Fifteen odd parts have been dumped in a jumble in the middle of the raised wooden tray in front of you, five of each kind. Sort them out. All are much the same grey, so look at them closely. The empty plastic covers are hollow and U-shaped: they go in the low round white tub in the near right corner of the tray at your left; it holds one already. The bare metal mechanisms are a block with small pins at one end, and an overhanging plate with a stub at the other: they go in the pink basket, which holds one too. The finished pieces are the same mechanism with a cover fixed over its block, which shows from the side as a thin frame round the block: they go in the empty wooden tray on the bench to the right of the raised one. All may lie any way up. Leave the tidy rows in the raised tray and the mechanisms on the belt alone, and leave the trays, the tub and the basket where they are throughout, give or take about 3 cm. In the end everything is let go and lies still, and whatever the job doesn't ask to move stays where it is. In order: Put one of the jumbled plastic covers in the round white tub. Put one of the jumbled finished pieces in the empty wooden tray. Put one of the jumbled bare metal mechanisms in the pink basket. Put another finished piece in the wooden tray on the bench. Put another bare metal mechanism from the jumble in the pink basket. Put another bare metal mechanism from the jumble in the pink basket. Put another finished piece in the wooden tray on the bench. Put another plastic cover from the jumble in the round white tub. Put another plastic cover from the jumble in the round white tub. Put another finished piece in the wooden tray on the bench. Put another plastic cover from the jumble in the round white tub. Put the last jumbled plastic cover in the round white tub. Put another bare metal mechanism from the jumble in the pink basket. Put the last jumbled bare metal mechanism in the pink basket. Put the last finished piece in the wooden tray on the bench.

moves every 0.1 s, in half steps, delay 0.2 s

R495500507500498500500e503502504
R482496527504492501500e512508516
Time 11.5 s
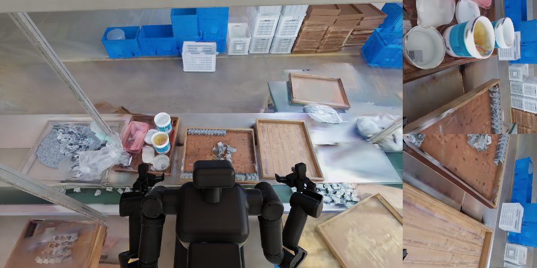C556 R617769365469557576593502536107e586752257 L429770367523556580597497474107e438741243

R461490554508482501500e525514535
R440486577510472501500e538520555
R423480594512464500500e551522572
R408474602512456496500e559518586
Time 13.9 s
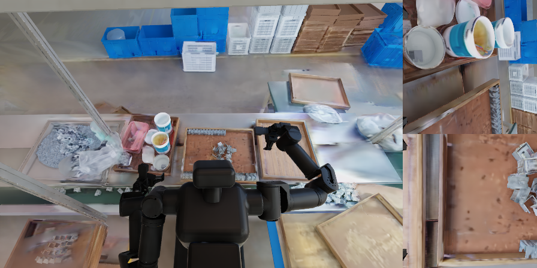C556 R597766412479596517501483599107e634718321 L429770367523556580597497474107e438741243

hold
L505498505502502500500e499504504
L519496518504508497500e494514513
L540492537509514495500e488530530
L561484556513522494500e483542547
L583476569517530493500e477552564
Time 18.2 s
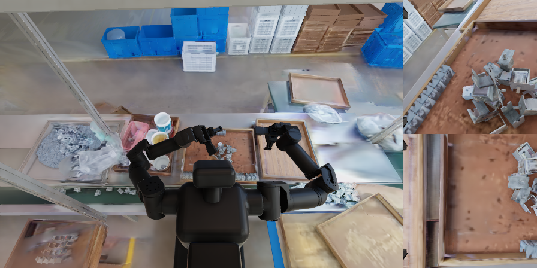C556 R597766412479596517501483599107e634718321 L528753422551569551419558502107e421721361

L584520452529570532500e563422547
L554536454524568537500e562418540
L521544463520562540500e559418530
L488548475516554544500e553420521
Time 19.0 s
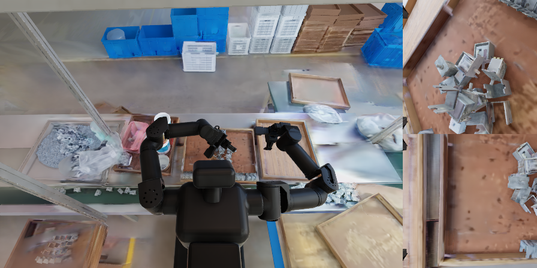C556 R597766412479596517501483599107e634718321 L542767406545587522443509581107e444693374

L455508512503512524500e522464499
L473502510504506514500e512478498
L489502506503504506500e506492499
hold
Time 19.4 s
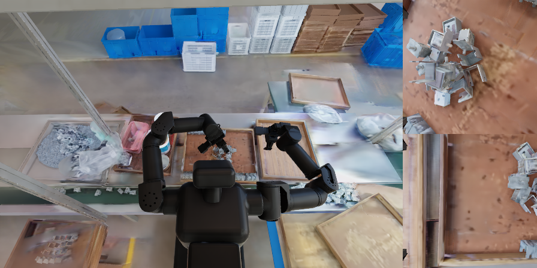C556 R597766412479596517501483599107e634718321 L532769408531593520450498586107e449685374

hold
hold
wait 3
L502502500498500502460
L504506501497500505460
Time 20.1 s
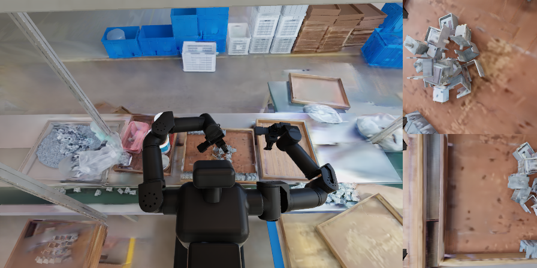C556 R597766412479596517501483599107e634718321 L532769408530593521451497587107e451684374

L504508501497500507460
L502510502497500507467
L504508501497500505479e518516501
L504508501497500507489e518520501
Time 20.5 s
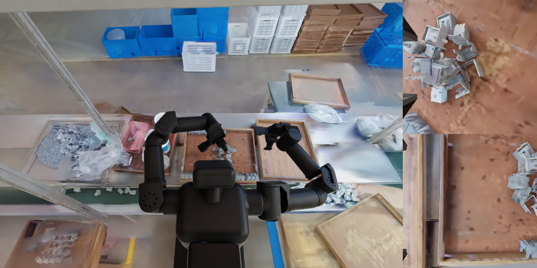C556 R597766412479596517501483599107e634718321 L533771408527595519451497587056e454685375

L510516501
L512522502
L508526503
L506528501
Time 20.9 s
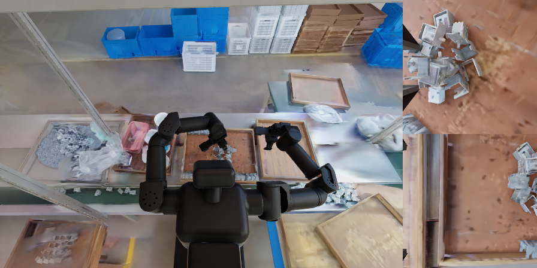C556 R597766412479596517501483599107e634718321 L534773409524595518451496587045e457688375

L502520500498500500476e502526502
L502510498498500500476e498524500
L504502497498498498484
L502500500500500498491
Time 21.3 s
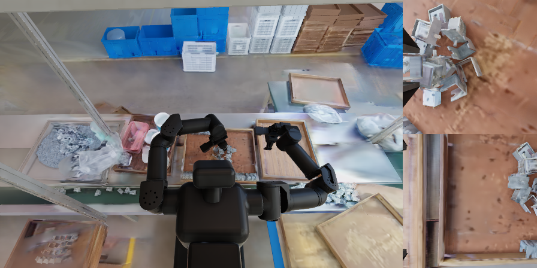C556 R597766412479596517501483599107e634718321 L535777409524596517451496587030e458691375

L500500500500500498491
L502500498500500500491
L502490498
L502480500
